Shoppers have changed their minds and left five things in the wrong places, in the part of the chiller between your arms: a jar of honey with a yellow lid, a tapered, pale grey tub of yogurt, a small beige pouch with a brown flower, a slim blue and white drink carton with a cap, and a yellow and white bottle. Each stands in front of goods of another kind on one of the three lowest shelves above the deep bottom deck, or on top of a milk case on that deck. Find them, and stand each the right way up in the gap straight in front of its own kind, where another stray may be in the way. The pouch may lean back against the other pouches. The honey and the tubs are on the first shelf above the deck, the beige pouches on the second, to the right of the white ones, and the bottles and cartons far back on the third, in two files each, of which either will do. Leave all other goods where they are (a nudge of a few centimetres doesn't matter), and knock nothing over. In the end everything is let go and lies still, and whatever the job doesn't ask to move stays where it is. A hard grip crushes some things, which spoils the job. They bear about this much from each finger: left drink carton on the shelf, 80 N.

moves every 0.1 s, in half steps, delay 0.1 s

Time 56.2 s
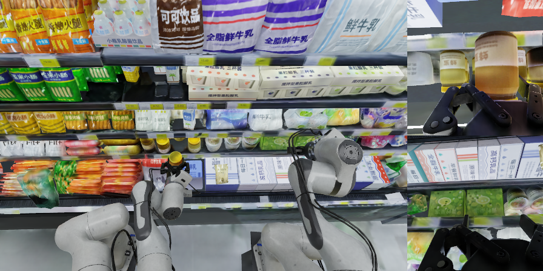C558 R606715368504588548400503504087e581670220 L467768385496544590400496497069e447695233

L521492515504502493490
L520490511504504493490
L521488509506504493490
L519488508506504493490
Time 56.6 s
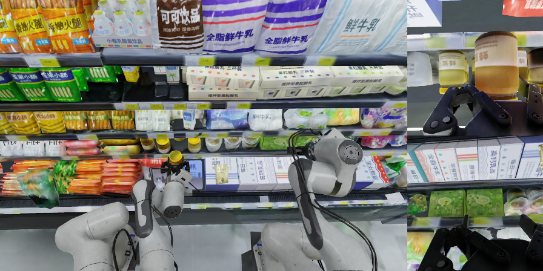C558 R606715368504588548400503504087e581670220 L467769386496544590400497497069e449695235

L519488508506504493490
L517490508504502493490
L511492507503500495490
L505494505
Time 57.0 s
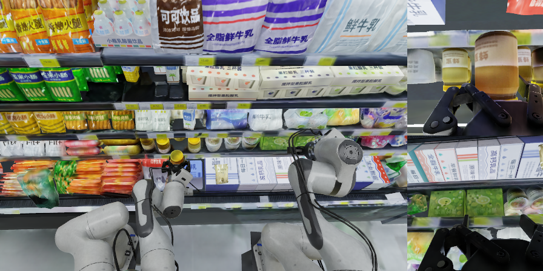C558 R606715368504588548400503504087e581670220 L469768386498543590400499498069e449695235

L502496502
hold
hold
hold
